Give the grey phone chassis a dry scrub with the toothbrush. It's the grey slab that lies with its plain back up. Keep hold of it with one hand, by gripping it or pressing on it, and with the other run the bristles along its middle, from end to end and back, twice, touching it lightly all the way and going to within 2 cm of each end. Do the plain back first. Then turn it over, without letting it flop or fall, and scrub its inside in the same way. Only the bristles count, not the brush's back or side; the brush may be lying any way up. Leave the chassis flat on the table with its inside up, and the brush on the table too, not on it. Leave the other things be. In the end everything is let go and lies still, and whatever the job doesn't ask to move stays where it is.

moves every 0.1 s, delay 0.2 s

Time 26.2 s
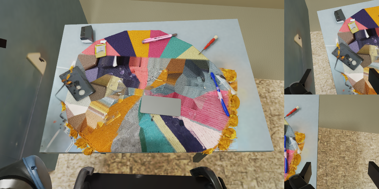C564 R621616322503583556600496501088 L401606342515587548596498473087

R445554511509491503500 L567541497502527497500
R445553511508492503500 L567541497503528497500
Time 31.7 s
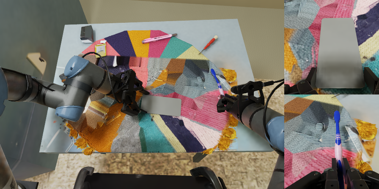C564 R565678335485573566597498524012 L496690333570571490486500401075

R463499492489451494490 L499498499500500500489
R460509491494450500490
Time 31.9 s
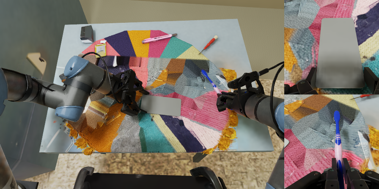C564 R560674334475579555588495547012 L496690333570571490486500401075

R459511492497450504490
R457512491501455508490
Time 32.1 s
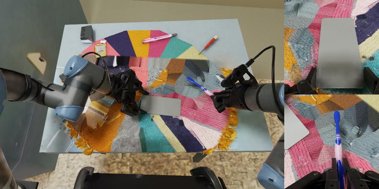C564 R553674332462584540569497572012 L496690333570571490486500401075

R457511492503460510490
R465507493503475508490
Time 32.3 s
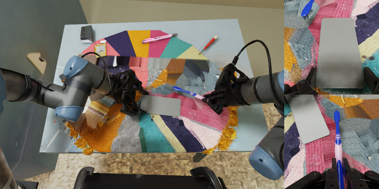C564 R545676331449583525544500590012 L496690333570571490486500401075

R474503495502486504490
R487500497501497501490
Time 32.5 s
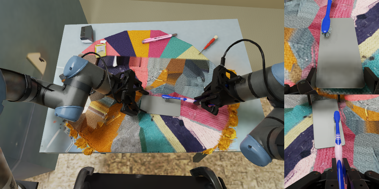C564 R538678329440579513522500598012 L496690333570571490486500401075

R494500499
hold
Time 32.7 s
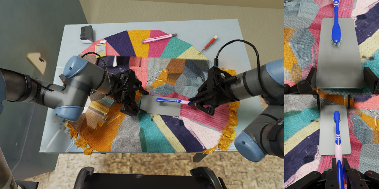C564 R534678329437577510515499599012 L496690333570571490486500401075

hold
hold
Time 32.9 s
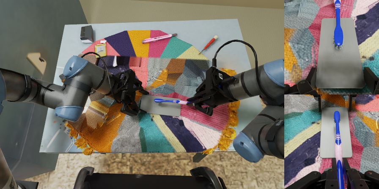C564 R533678329437577510515499599012 L496690333570571490486500401075

R494503500
R489504501
R477509502
R470512503
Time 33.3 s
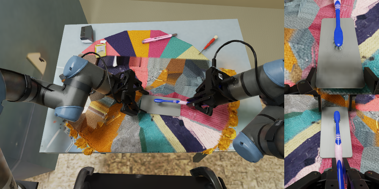C564 R532679329437577510515499599012 L496690333570571490486500401075

R471513503
R479510502
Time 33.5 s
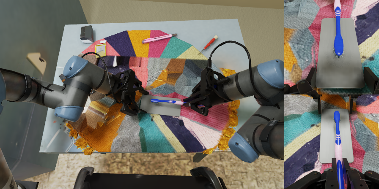C564 R528680329437577510515499599012 L496690333570571490486500401075

R488508501499500499490
R491508501499500497490
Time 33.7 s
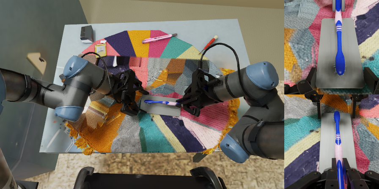C564 R523683330437577510515499599012 L496690333570571490486500401075

R495506501499500495490
R498503500499500494490
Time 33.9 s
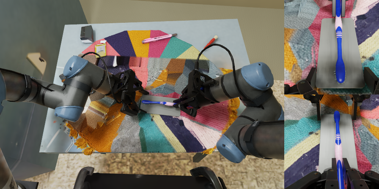C564 R521684330438578510515499599012 L496690333570571490486500401075

R504500499499500494490
R509499498500500496490
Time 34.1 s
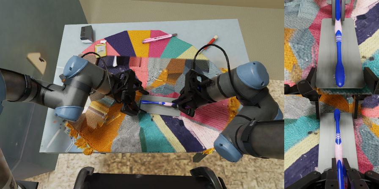C564 R520685330440580509515500599012 L496690333570571490486500401075

R520499497500500497490
R530500495500500497490
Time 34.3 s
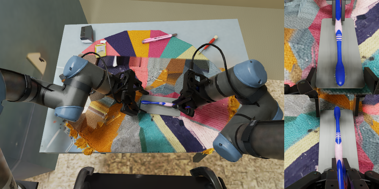C564 R521685330443582509515500599012 L496690333570571490486500401075

R541499495499500497490
R545499494500500497490
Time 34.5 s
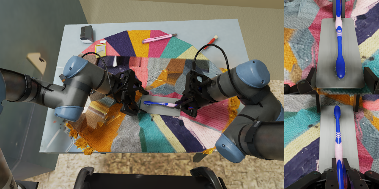C564 R525685329445583509515500599012 L496690333570571490486500401075

R549499493
R549499493500500498490
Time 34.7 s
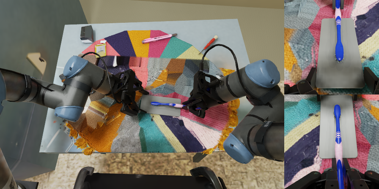C564 R532685328446584508515500599012 L496690333570571490486500401075

R545499493
R540499495500500498490
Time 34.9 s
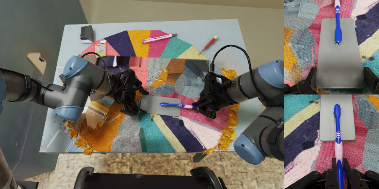C564 R541685327448585508515499599012 L496690333570571490486500401075

R528500496500500498490
R520500497500500497490
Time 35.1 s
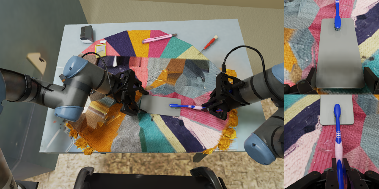C564 R549685326448585508515500599012 L496690333570571490486500401075

R504500499499500497490
R495499501500500497490
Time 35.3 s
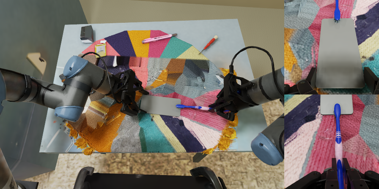C564 R554685325450586508515499599012 L496690333570571490486500401075

R478499504500500497490
R470499504500500497490
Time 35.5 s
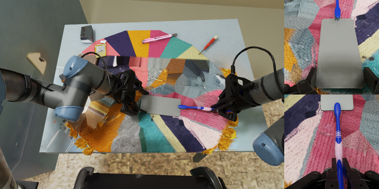C564 R555685325451587508515500599012 L496690333570571490486500401075

R458500506499500497490
R454501506
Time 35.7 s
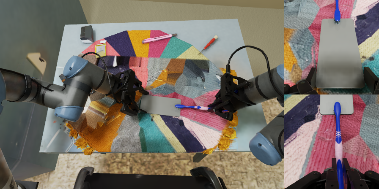C564 R553685325453588508515499599012 L496690333570571490486500401075

R450501507499500498490
R451501506500500498490
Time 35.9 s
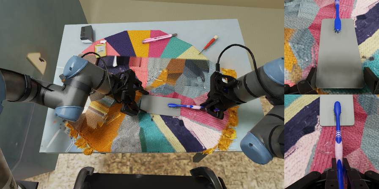C564 R544685327455589507515499599012 L496690333570571490486500401075

R455501506500500497490
R460501505
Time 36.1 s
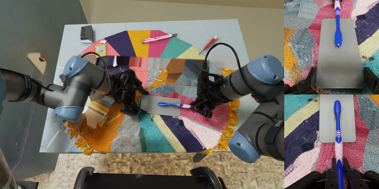C564 R535685328455589507515500599012 L496690333570571490486500401075

R472500504499500497490
R480500502
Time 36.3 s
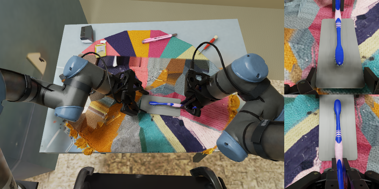C564 R527685329457590507515499599012 L496690333570571490486500401075

R496501500499500497490
R506501499500500497490
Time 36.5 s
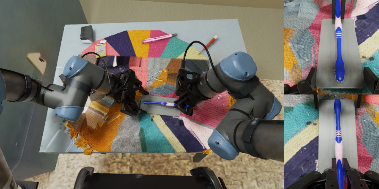C564 R522685330458591507515500599012 L496690333570571490486500401075

R522501497500500496490
R531499496500500497490
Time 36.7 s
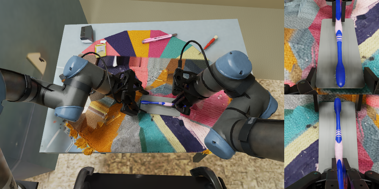C564 R520685330459591506515500599012 L496690333570571490486500401075

R541500494500500497490
R546499494
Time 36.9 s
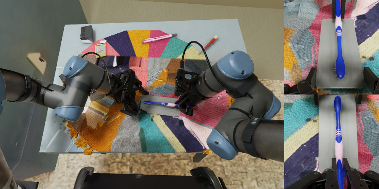C564 R523686330461592506515500599012 L496690333570571490486500401075

R550499493500500498490
R550499493499500498490
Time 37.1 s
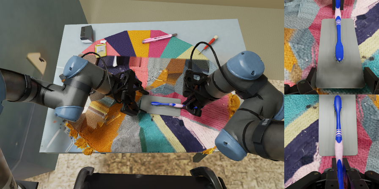C564 R530686329463593506515500599012 L496690333570571490486500401075

R545499493
R540500494500500498490
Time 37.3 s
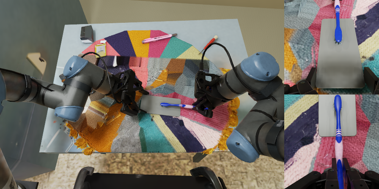C564 R542686327465593506515499599012 L496690333570571490486500401075

R528500496500500498490
R520500497500500497490
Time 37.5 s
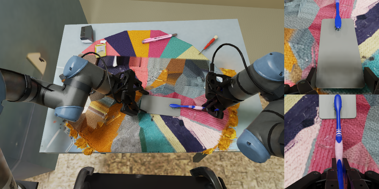C564 R550686326466594505515500599012 L496690333570571490486500401075

R504499500499500497490
R495499501500500497490
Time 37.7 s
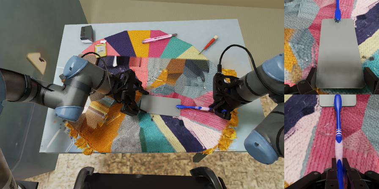C564 R555686325467594505515500599012 L496690333570571490486500401075

R478499504500500497490
R470501504500500497490
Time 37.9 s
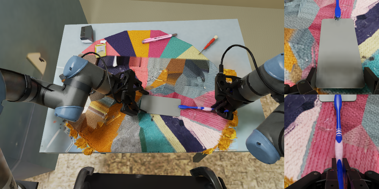C564 R556686325469595505515500599012 L496690333570571490486500401075

R458501506499500497490
R454501506499500497490
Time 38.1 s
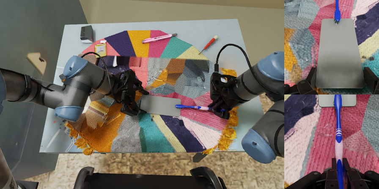C564 R552685325471595505515499599012 L496690333570571490486500401075

R450500507
R451500506500500498490
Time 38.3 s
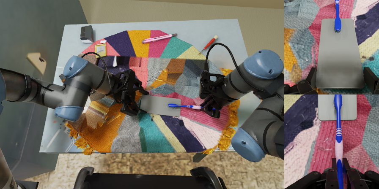C564 R544686327472596504515500599012 L496690333570571490486500401075

R456501506500500498490
R461501505
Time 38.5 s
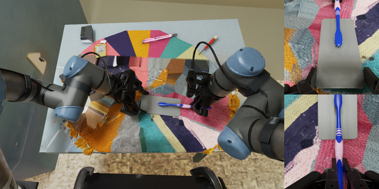C564 R535685328474596504515500599012 L496690333570571490486500401075

R473501504500500497490
R481500502
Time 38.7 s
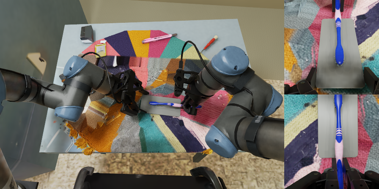C564 R527685329475597504515500599012 L496690333570571490486500401075

R491500501
R496501500
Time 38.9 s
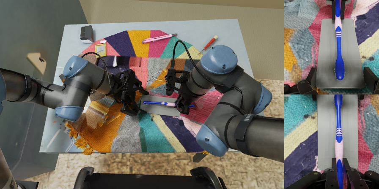C564 R523686330476597504515499599012 L496690333570571490486500401075

hold
hold
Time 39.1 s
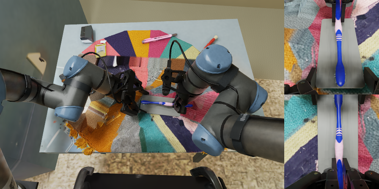C564 R521685330477597504515499599012 L496690333570571490486500401075

R506497498
R513494497
R526487500500495499490
R532483504501491498490
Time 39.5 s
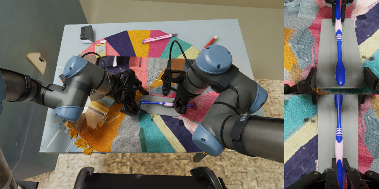C564 R522685330477597504515499599012 L496690333570571490486500401075

R532482517503477495490
R527484527505466493490
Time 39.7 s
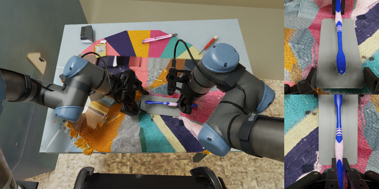C564 R527683330478597503512499599012 L496690333570571490486500401075

R518487537505455491490
R514490536504452491490
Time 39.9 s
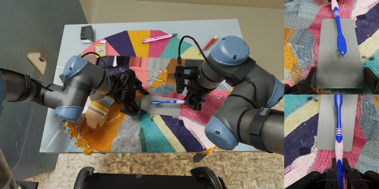C564 R532680332481598502497497600012 L496690333570571490486500401075

R506492536502450491490
R504494535501449491490
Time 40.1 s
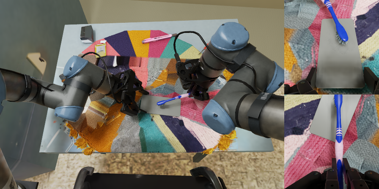C564 R536678339486599500469495595012 L496690333570571490486500401075

R499496535499448492490
R497497533498447493490
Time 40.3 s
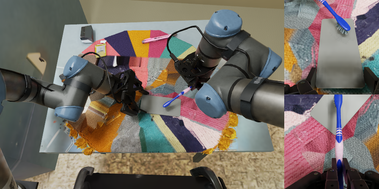C564 R537676345492600498440497580012 L496690333570571490486500401075

R493498532495447494490
R490500530494447494490
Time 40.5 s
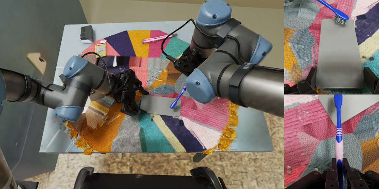C564 R536675352498600496417501556012 L496690333570571490486500401075

R487502529492447495490
R485503527491447496490
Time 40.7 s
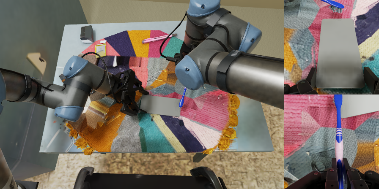C564 R535675357504600493403505526012 L496690333570571490486500401075

R481506524489448497490
R478509522487448497490
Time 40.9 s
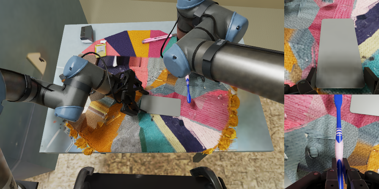C564 R533675361508599491400508501012 L496690333570571490486500401075

R475515519486451498490
R475519517486454499490
